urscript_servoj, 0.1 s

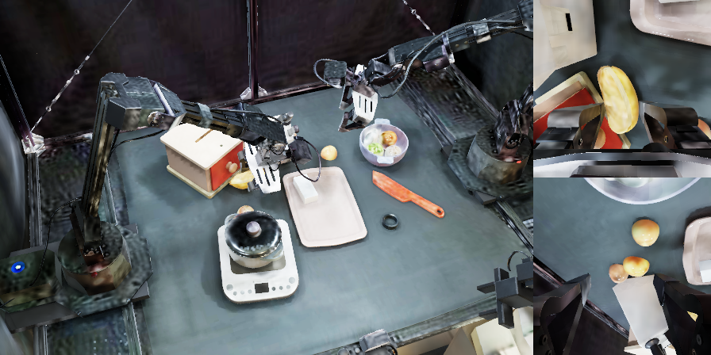R joints -26 -8 37 -14 34 8, 183 -147 119, 32 34 -89, -89 43 -15, 61. L joints 9 22 16 25 61 -9, 137 108 29, 36 16 -92, -93 -2 -36, 35. Camera -664 328 965, 63 -21 -75, -31 -95 0
servoj([-0.4568, -0.1430, 0.6473, -0.2368, 0.5972, 0.1391]) # right
rq_move(0) # right
servoj([0.1605, 0.3766, 0.2744, 0.4370, 1.0690, -0.1520]) # left
rq_move(106) # left

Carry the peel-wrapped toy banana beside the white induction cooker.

servoj([0.1091, 0.3202, 0.2550, 0.4220, 1.1292, -0.1621]) # left
rq_move(114) # left
